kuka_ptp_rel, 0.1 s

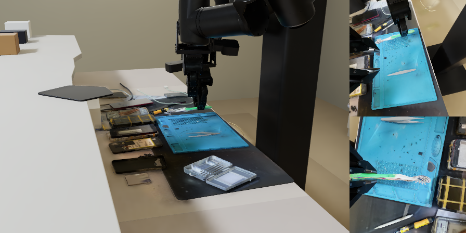R joints 13 -26 41 -116 -98 50 -88, 148 -76 55, 1 -1 -100, 11 -99 1, 13. L joints -39 53 -74 -118 -46 -40 -58, 231 78 159, -9 -34 -93, 24 90 -36, 35. Camera 612 1185 468, -27 -91 -32, -96 28 0

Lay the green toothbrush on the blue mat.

R: PTP_REL {A1 0.14, A2 1.94, A3 0.66, A4 1.86, A5 2.56, A6 -1.74, A7 0.79}
R: GRIP(0.0)
L: GRIP(35.2)
